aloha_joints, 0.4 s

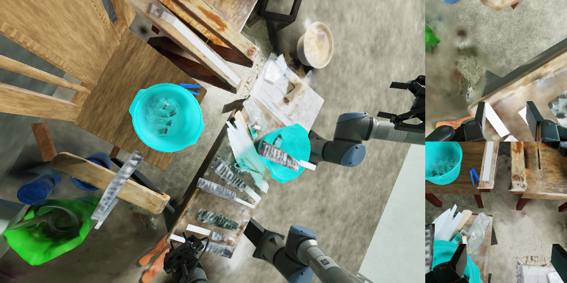R joints -72 -54 -111 -77 81 14, 380 -366 439, 49 -1 -87, 1 -100 2, 88. L joints -75 -109 -100 -61 90 50, 595 327 120, -1 -1 -100, -59 -81 1, 45. Camera 927 -9 722, -42 -7 -91, -80 -44 40
[-1.308, -1.909, -1.746, -1.059, 1.567, 0.875, 0.52, -1.249, -0.947, -1.936, -1.338, 1.410, 0.245, 1.00]

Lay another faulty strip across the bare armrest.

[-1.218, -1.676, -2.148, -0.888, 1.573, 0.575, 0.51, -1.249, -0.947, -1.936, -1.338, 1.410, 0.245, 1.00]
